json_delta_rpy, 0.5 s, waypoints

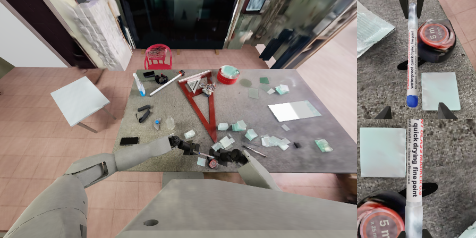R 260 -206 112, 10 33 -94, 96 -28 0, 11. L 294 -75 135, -23 -79 -57, -96 28 -1, 34. Base. Camera 161 61 884, 47 0 -88, 0 -100 0

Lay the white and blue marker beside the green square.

{"right": {"position": {"x": 0.1, "y": 0.0, "z": 0.1}, "grip": 0.00}, "left": {"position": {"x": -7.0, "y": -39.5, "z": -20.3}, "rotation": {"roll": -0.5, "pitch": 0.3, "yaw": 0.4}}}
